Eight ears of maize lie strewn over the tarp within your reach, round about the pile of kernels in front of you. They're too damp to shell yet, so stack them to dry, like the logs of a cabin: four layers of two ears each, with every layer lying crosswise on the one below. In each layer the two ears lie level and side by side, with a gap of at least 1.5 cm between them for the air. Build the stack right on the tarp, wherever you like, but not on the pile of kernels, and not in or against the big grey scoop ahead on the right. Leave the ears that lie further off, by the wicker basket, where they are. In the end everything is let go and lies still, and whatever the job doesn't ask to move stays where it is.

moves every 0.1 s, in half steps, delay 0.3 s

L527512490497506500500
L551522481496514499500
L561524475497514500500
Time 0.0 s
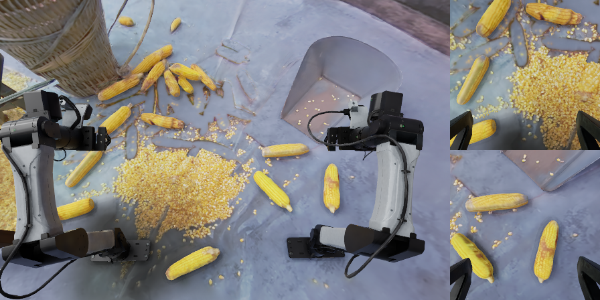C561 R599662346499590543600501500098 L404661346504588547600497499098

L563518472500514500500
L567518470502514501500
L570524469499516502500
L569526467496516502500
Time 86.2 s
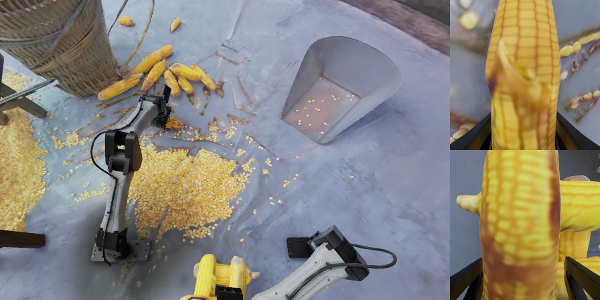C561 R503696234479597512512490599074 L432734419484592536524468592052

R495472496 L500466493
R496446495 L499442484
R489412494 L498404476503506500490
R485402497498500506500 L497368473507512498490
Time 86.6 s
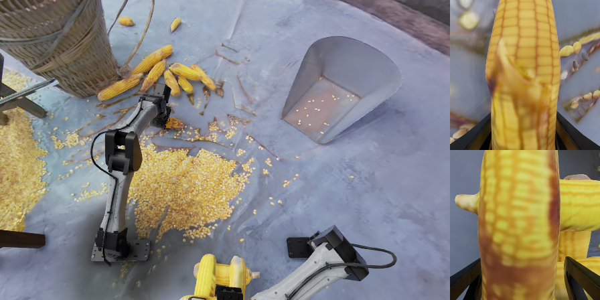C561 R504695234480597512512490599074 L432734419484592536524468592052

R485428521 L505352476515524496490
R484456543 L513350475518534496490
R493482564503498500508 L522376459515542496490
R499482572500496503508 L532404449512546497490
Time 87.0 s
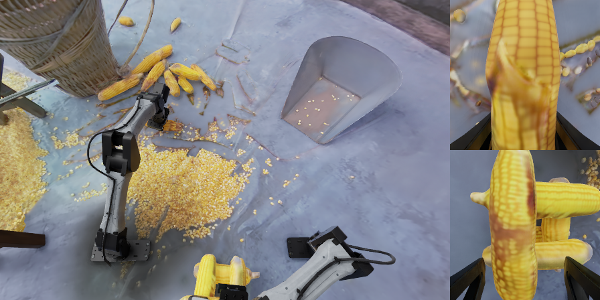C561 R505680235479597511512491599074 L431728412484594530527475593052

R510482574499494504511 L538430438510548497490
R511484576499494504507 L547438436508550496490
R511492573502494501509 L556438434510552497490
R509498572502492501506 L559436437511554496490
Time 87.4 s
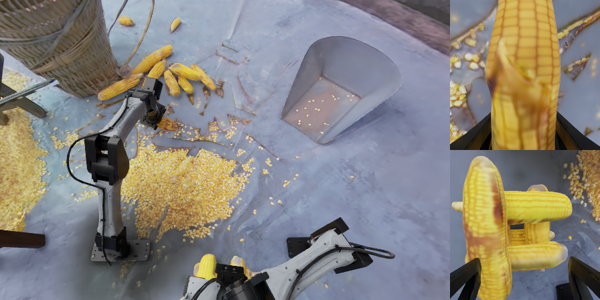C561 R504677246479597513514490599083 L432714403491593535541472587052

R512500568502492501507 L556434437512554494490
R515498568502492501505 L555436436512554494490
R516496566500492500500 L555440436512554494490
R516496566500492500500 L556442434512556494490
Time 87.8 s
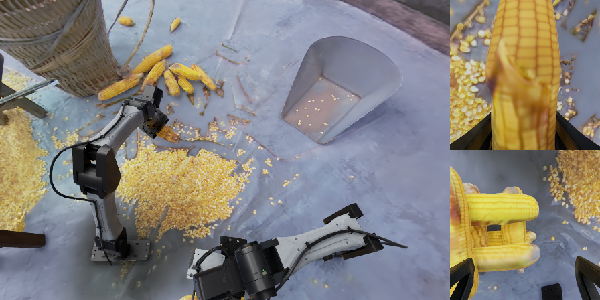C561 R506676260478597513515490598095 L438710390499594534559473576052

R515498563500492500500 L556446434512556494490
R517498562500492500500 L557446433510556493490
R518498560502492501500 L557448433510558493490
R519498559500490503500 L557450430510558493490
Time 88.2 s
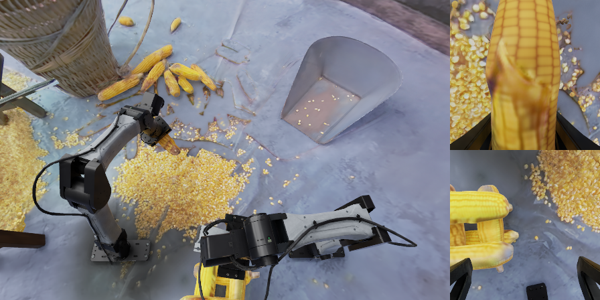C561 R509675272478597513515490598098 L444705378509594534575472559052

R522498558499490502500 L555452426509558492490
R523498557500490500500 L556452424508558493490
R524500552500490500500 L556452424508560493490
R525502551500490500500 L557454425509560492490
